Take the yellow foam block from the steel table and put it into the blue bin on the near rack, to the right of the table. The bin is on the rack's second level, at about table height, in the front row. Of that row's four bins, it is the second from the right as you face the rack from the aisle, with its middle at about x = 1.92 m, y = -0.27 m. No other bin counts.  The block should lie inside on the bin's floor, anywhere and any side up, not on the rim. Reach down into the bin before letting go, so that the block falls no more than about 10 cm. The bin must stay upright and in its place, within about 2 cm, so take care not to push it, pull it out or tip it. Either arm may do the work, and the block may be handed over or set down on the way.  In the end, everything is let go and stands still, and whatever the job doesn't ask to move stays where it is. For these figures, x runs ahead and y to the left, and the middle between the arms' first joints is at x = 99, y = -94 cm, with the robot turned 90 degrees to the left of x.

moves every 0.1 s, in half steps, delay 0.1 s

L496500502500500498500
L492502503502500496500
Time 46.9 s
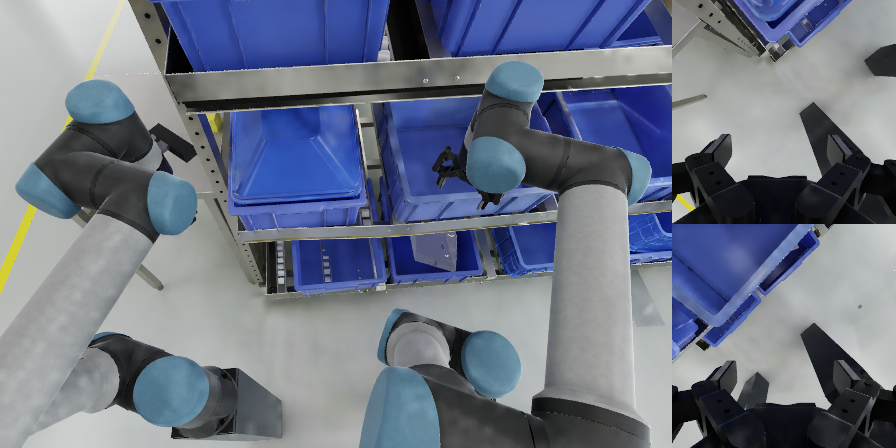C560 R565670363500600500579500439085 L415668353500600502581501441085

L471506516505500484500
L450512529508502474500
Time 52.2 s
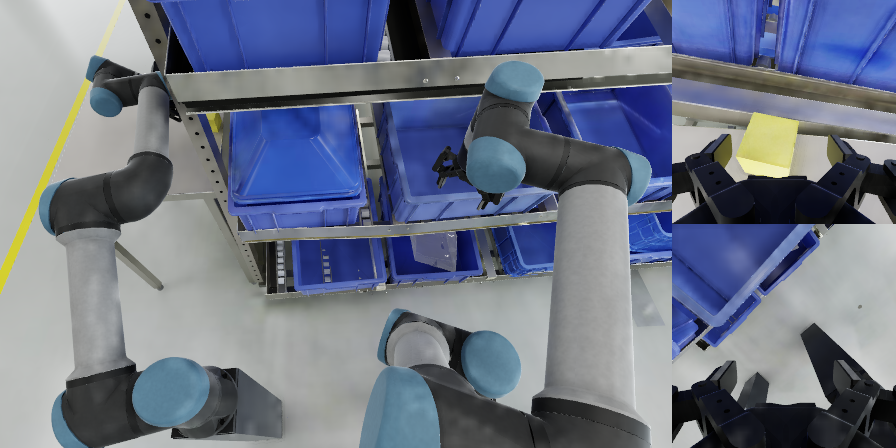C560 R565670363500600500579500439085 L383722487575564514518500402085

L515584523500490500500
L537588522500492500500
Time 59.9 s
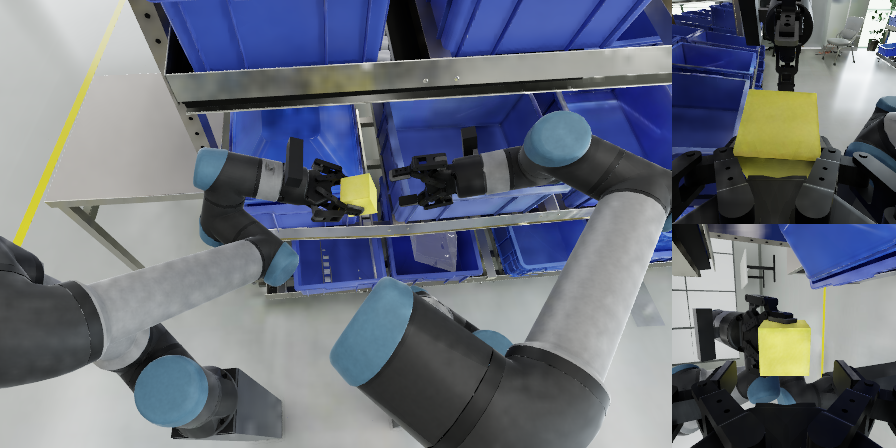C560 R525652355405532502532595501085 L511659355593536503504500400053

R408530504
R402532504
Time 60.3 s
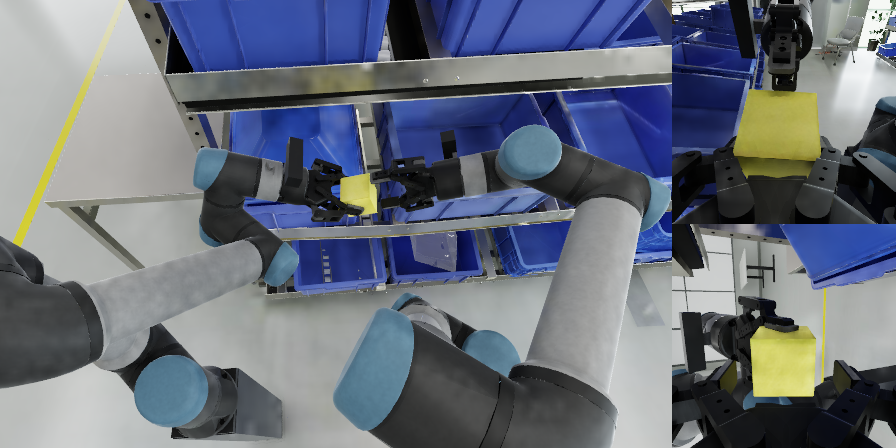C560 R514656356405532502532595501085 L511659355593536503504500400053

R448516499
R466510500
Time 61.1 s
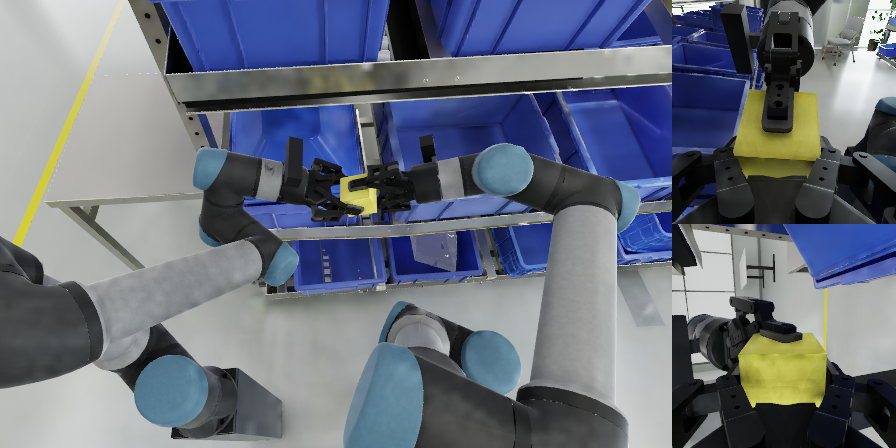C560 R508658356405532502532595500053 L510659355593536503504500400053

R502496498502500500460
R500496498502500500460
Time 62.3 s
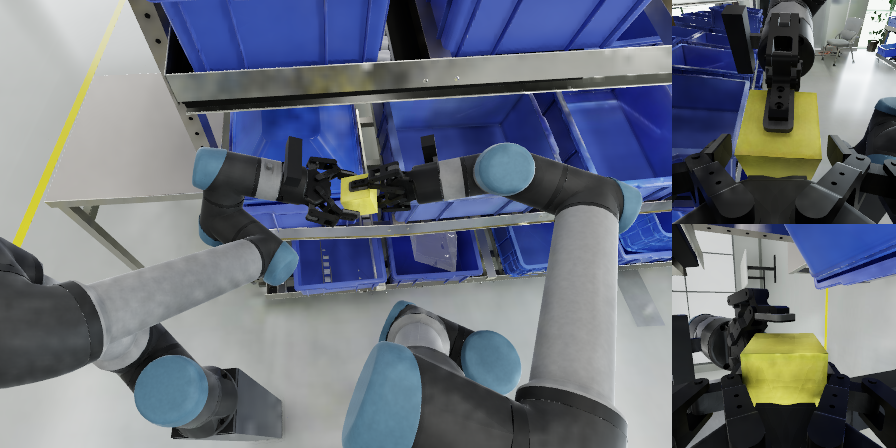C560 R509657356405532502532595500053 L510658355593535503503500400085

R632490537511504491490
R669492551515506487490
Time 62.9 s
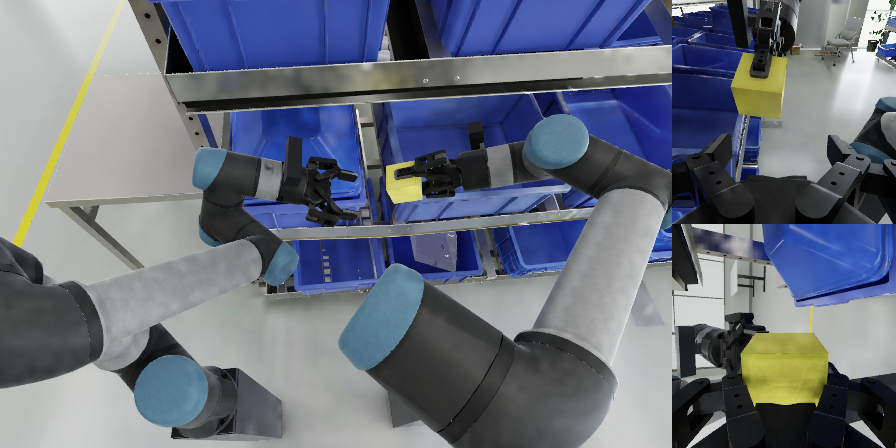C560 R537657366409539510540591508052 L510658355593535503503500400085

R727534579528514472490
R729538577528516472490
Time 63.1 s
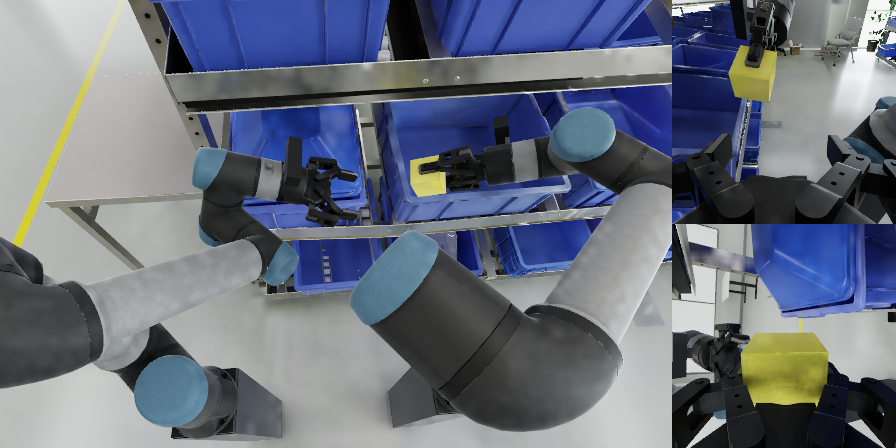C560 R551659370411544515545588512052 L510658355593535503503500400085

R730540575528516472490
R732540573528518470490
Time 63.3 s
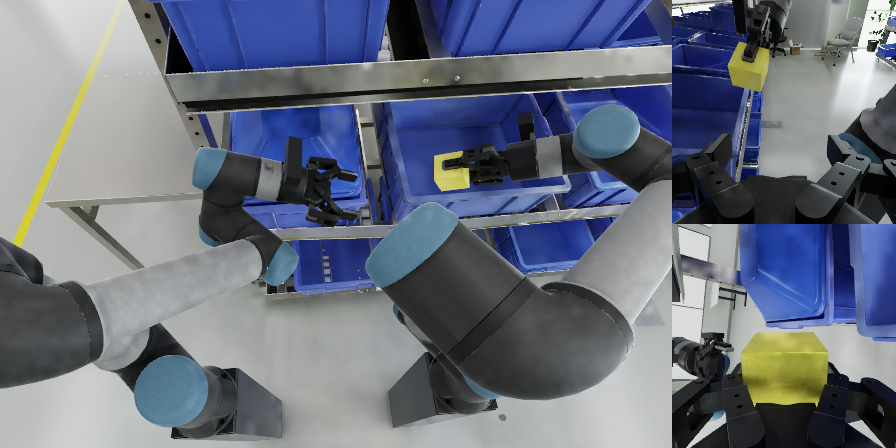C560 R564661375414548520551585515052 L510658355593535503503500400085

R732538571530518472490
R734536571530520472490
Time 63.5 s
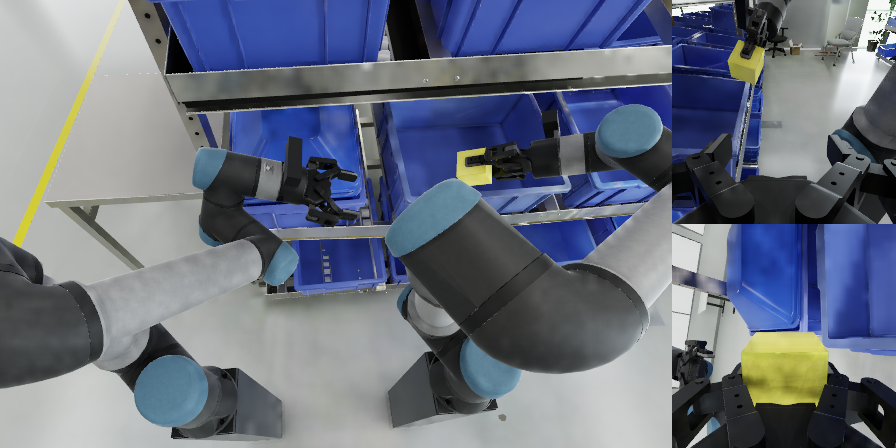C560 R578664380418551526556581518052 L510658355593535503503500400085

R734534569532520472490
R734532567532520472490
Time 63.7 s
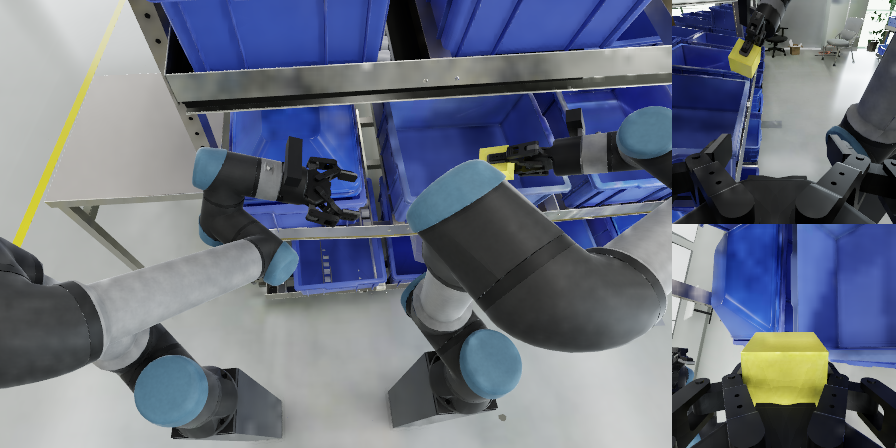C560 R592666384422554533561576520052 L510658355593535503503500400085

R736530567532520472490
R736528566534520472490
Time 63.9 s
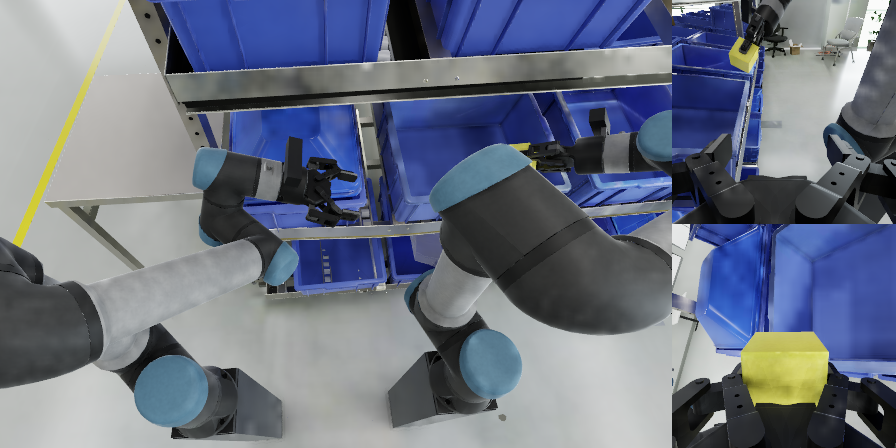C560 R606668388427556540567571523052 L510658355593535503503500400085

R736526566534520472490
R736526566534520472490
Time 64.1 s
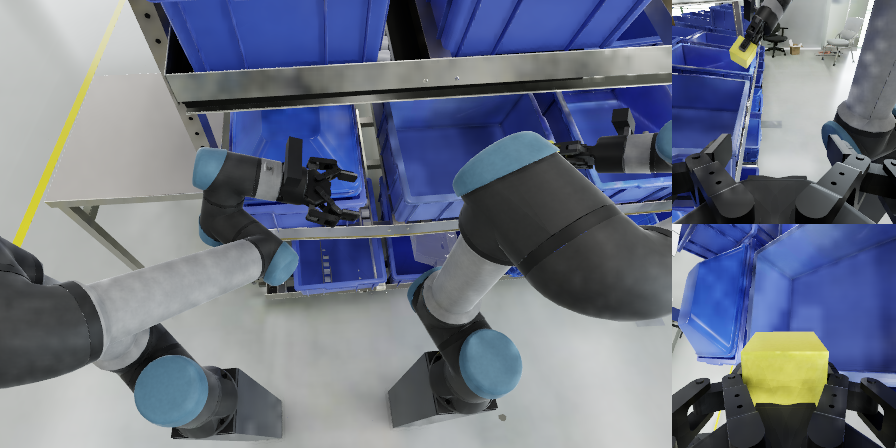C560 R620670392432557547571566524052 L510658355593535503503500400085

R736526566534518472490
R736526566534516472490
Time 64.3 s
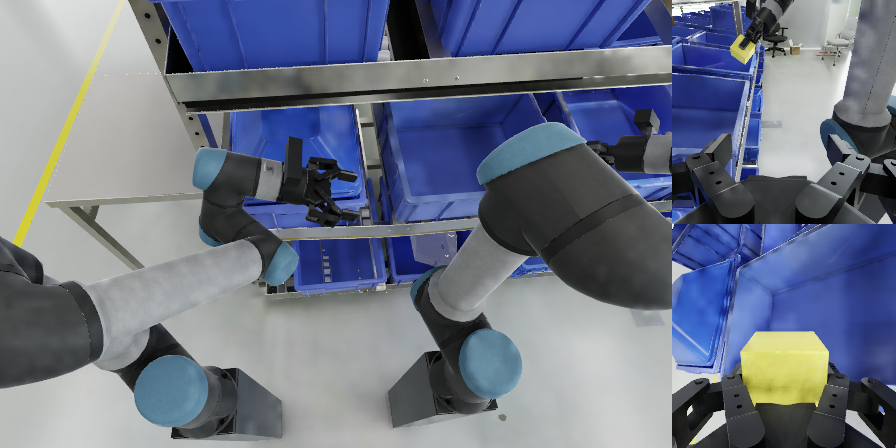C560 R634671396437557553576560526053 L510658355593535503503500400085

R734530569534514470490
R734532571532512470490
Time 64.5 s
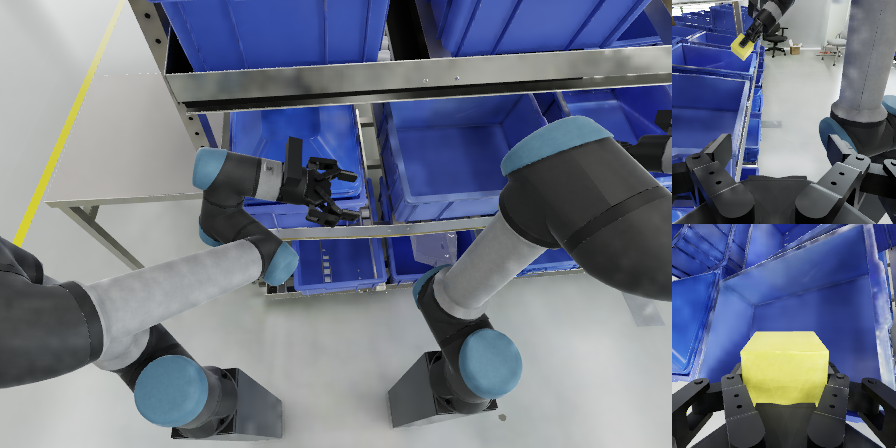C560 R648673400442556559580553527053 L510658355593535503503500400085

R729540579528510468490
R725546585526508468490
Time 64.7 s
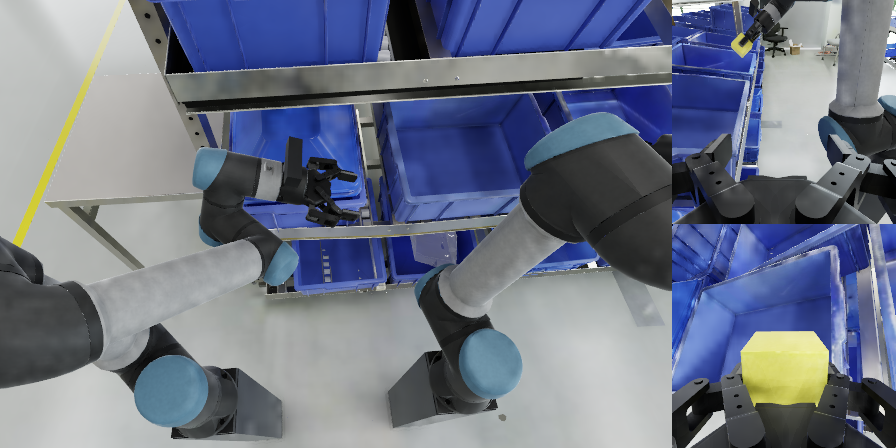C560 R662675405448556564584546528053 L510658355593535503503500400085

R712558594520506467490
R702568603516502465490
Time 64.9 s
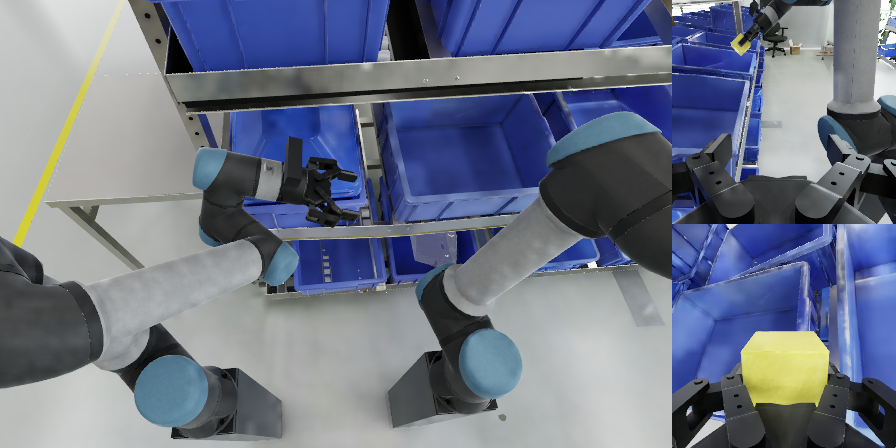C560 R675678410452556568587539529053 L510658355593535503503500400085

R679582612508500464490
R658594621502498464490
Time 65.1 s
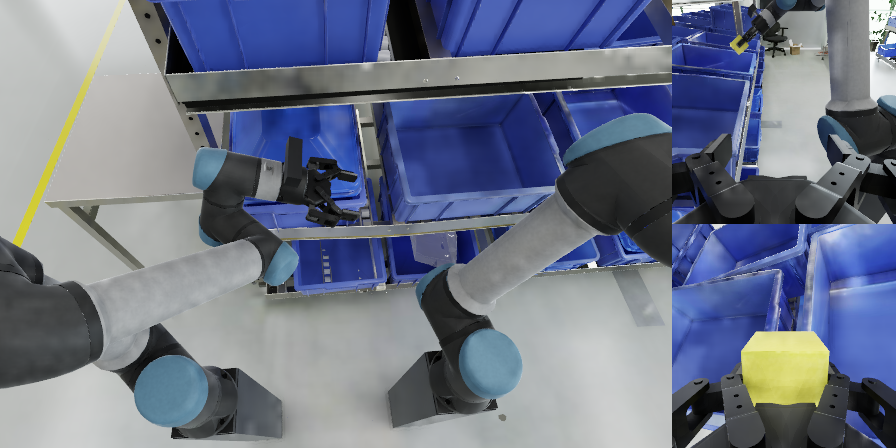C560 R687682416457557570590532530054 L510658355593535503503500400085

R632608625494496466490
R610618627488496465490
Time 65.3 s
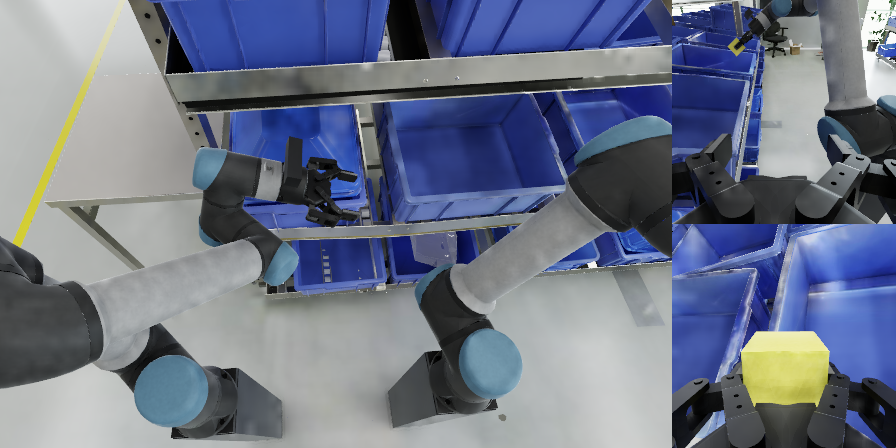C560 R696688423461560570592525530054 L510658355593535503503500400085

R586628624482496467490
R568636621478498467490
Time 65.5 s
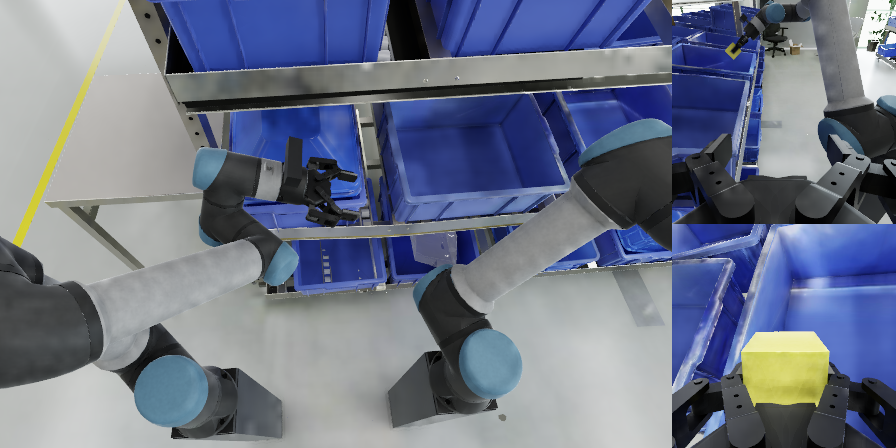C560 R703695430465565567593519530054 L510658355593535503503500400085

R549642611474500468490
R537644603472500468490
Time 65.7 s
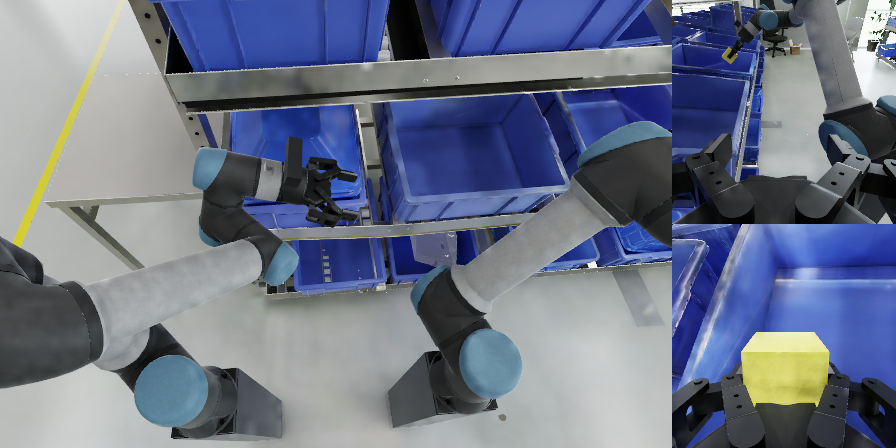C560 R706703437469570564594514530054 L510658355593535503503500400085

R526642590470502470490
R519640579470502472490
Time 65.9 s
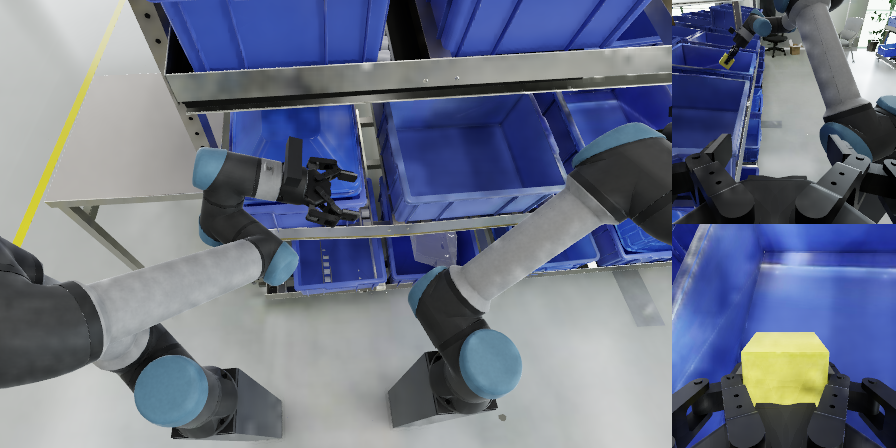C560 R708712443474576560595510529054 L510658355593535503503500400085

R512628563472504474490
R507618551473504476490
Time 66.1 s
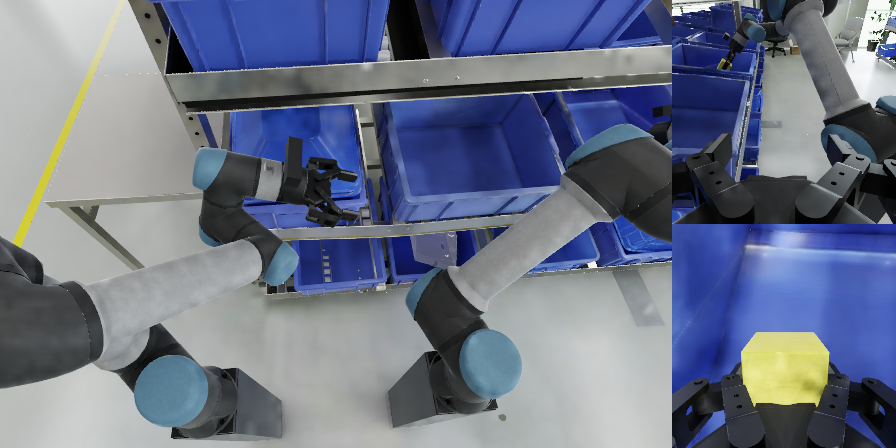C560 R710720448479581555596507528054 L510658355593535503503500400085

R504594536477504480490
R502576526481504485490
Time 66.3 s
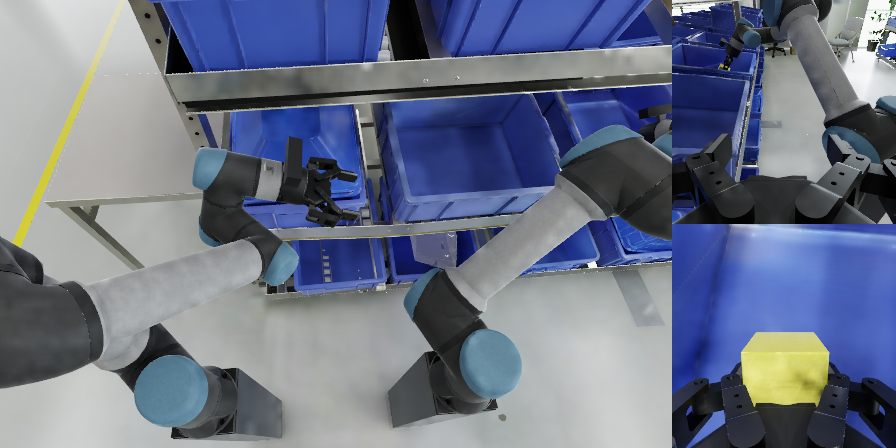C560 R710727450483585550596503527054 L510658355593535503503500400085

R501552518487502489490
R499534512491502491490
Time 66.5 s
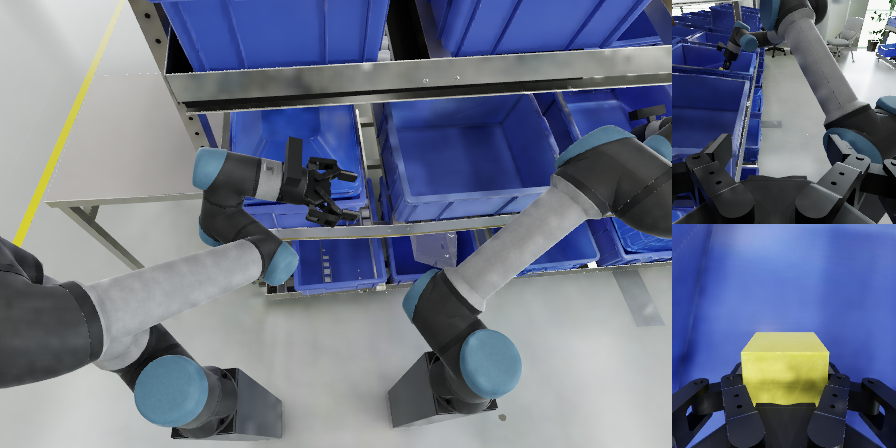C560 R710731452486587547597502526054 L510658355593535503503500400085

R499520508494500496490
R500512506
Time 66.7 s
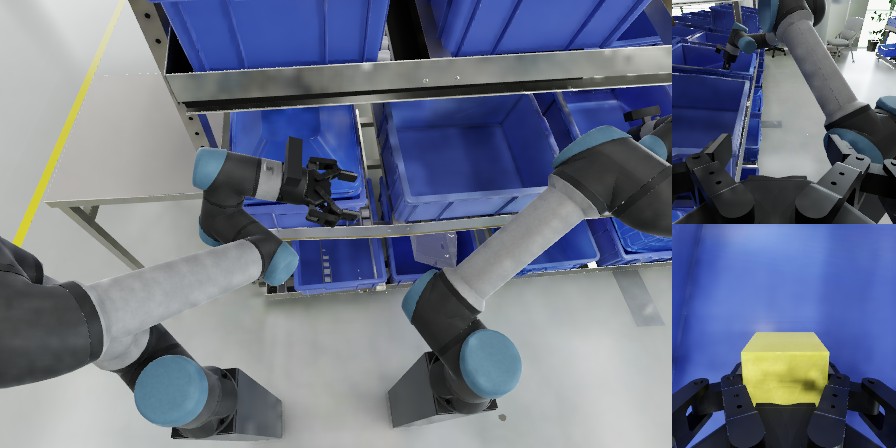C560 R710733452487588546597501525054 L510658355593535503503500400085

R500508504
R500506504
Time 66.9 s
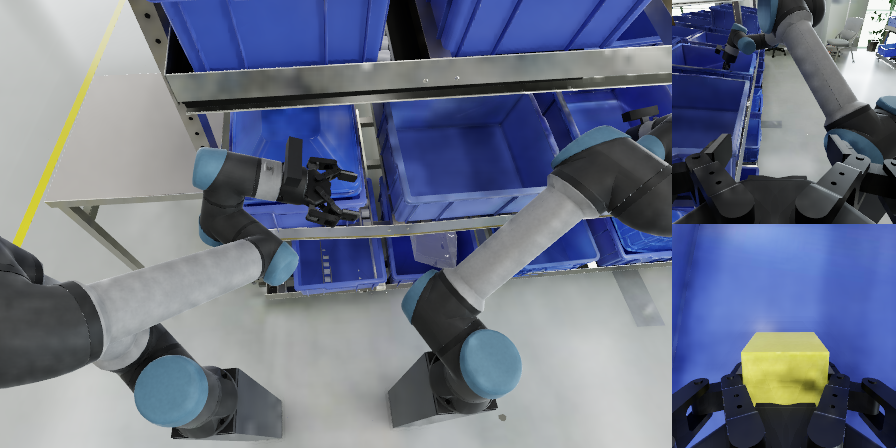C560 R710733452488588545597500525054 L510658355593535503503500400085

R500504502
R498504502
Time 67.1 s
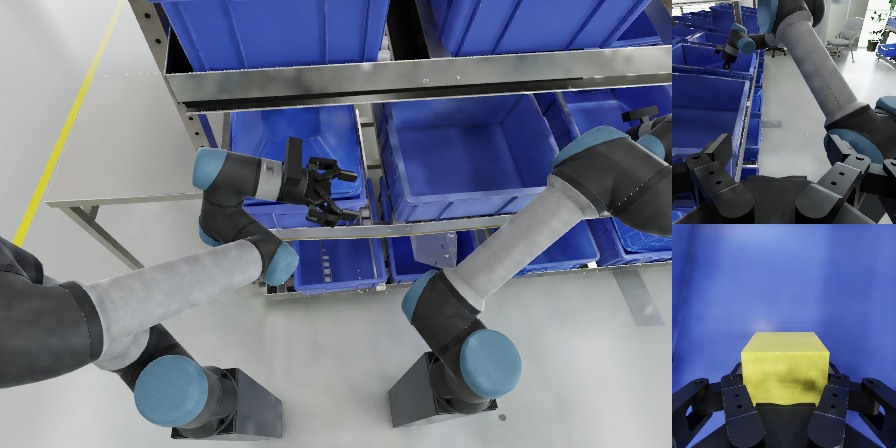C560 R710733452488588545597500526054 L510658355593535503503500400085

R498504502
R498504502
R498504502
R498504502
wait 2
R500500500500500500531
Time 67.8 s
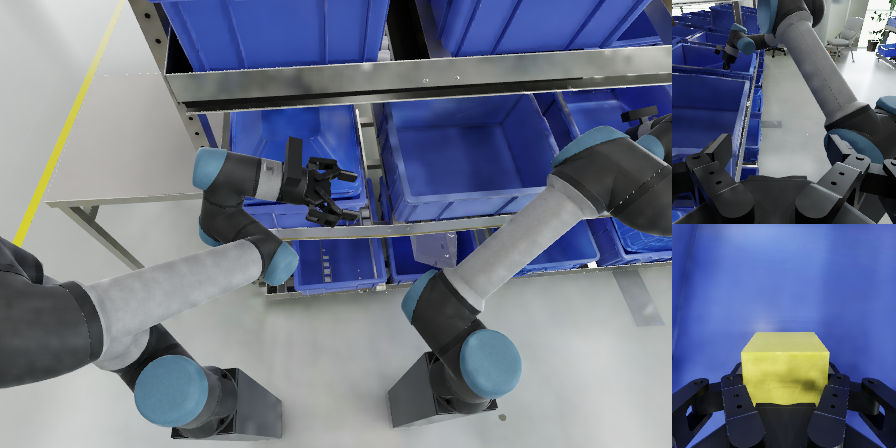C560 R710734452488588545597500526054 L510658355593535503503500400085

R500498500500500500531
R502498500500500500531
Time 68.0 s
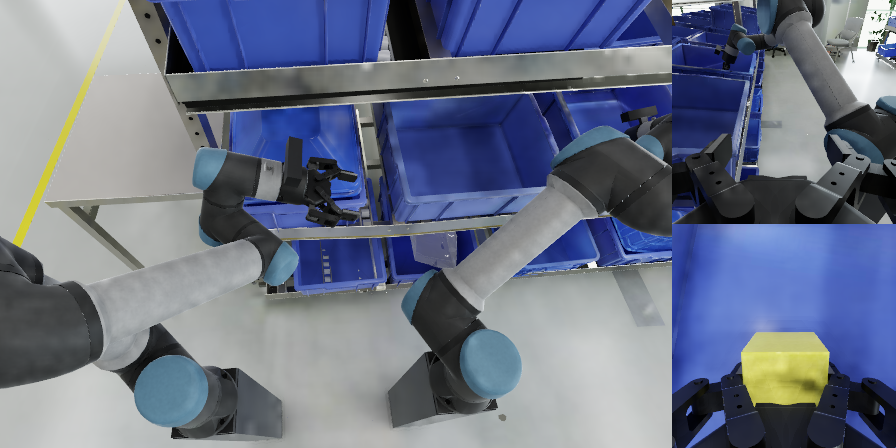C560 R710734452488588545597501526054 L510658355593535503503500400085

R502498500500500500531
R502492496500500500530
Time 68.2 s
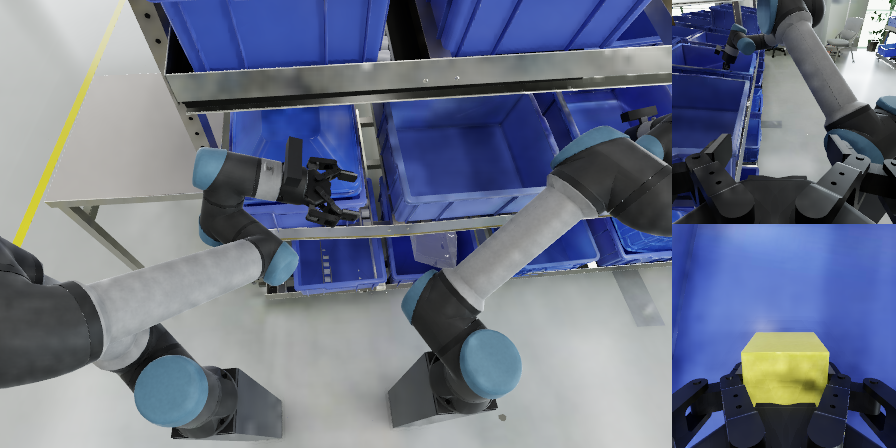C560 R710734453488588545597501526070 L510658355593535503503500400085

R502488494502500500515
R505460478
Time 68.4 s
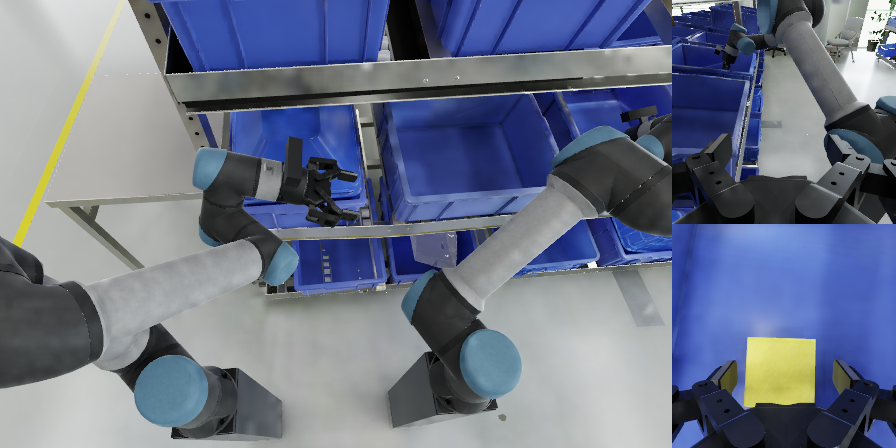C560 R710734453488588545597501526085 L510658355593535503503500400085

R508432464506500500500
R510398445512500503500
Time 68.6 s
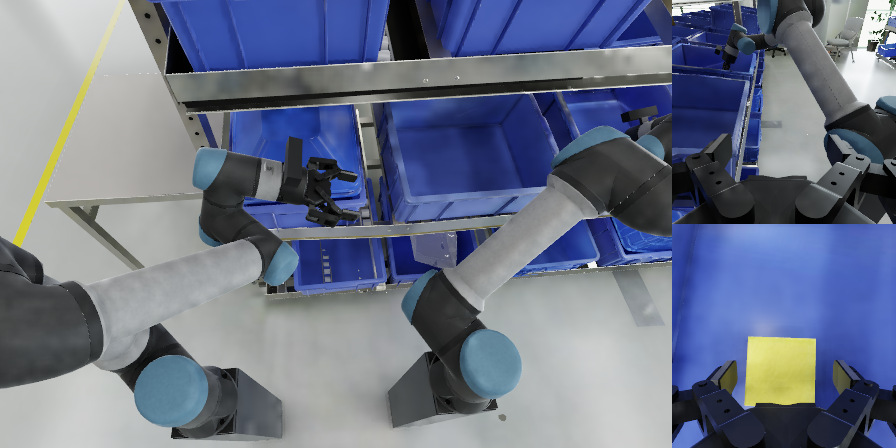C560 R710732452487588545597501526085 L510658355593535503503500400085

R511374431520500505500
R507364424528502506500
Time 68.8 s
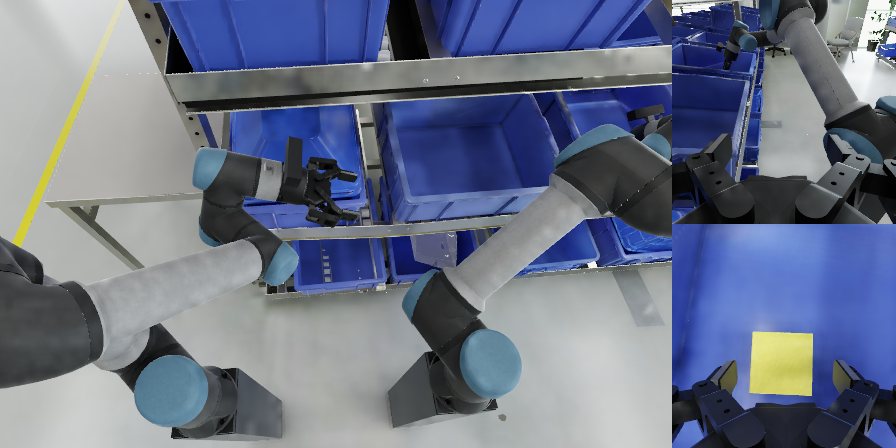C560 R711726448487587547597501526085 L510658355593535503503500400085

R505360420534502508500
R503376428536502508500
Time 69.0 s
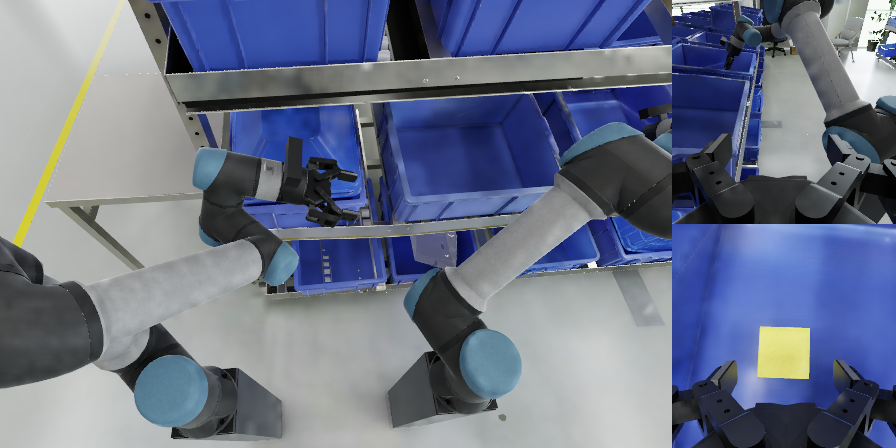C560 R711719444485584552597501526085 L510658355593535503503500400085

R502392438534500508500
R501420454526500506500
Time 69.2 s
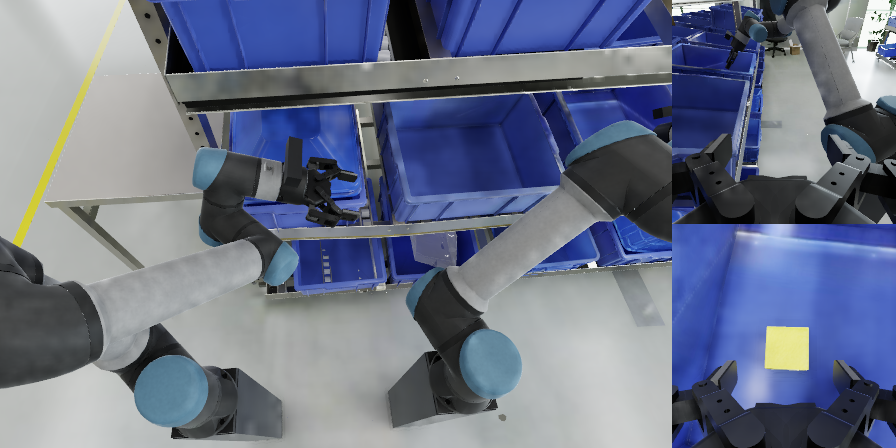C560 R711712440484580558597501526085 L510658355593535503503500400085

R500442468520500503500
R501462478512500501500
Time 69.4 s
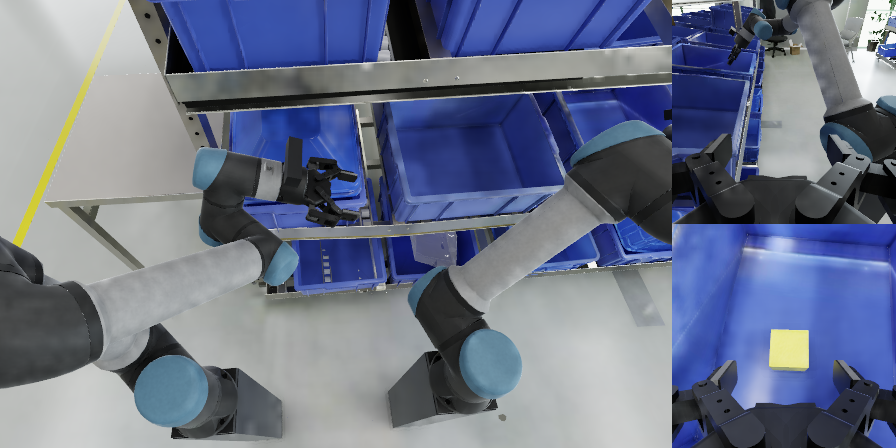C560 R711708437483576562597501526085 L510658355593535503503500400085

R501474486508500501500
R501482492
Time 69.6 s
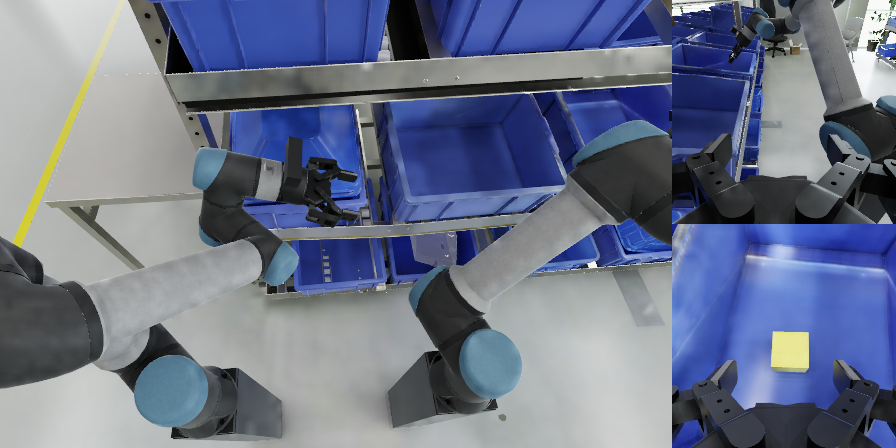C560 R711706436482575564597501526085 L510658355593535503503500400085

R500486494
R500488496
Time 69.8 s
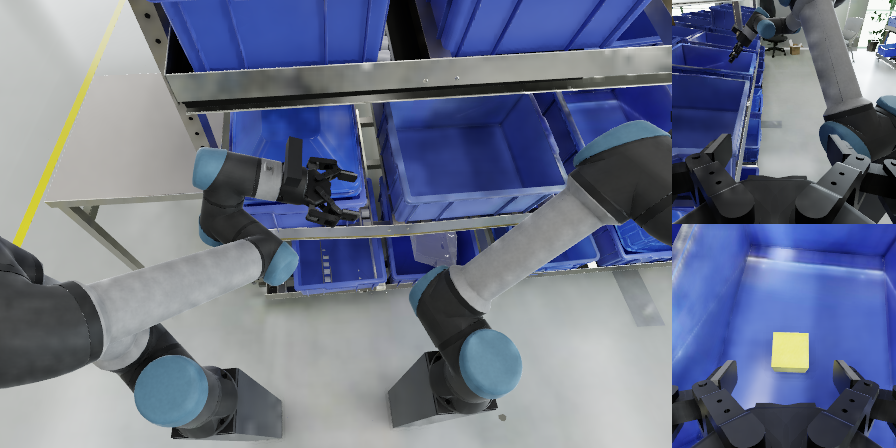C560 R711706436482575564597501526085 L510658355593535503503500400085

R502488496
R502488496
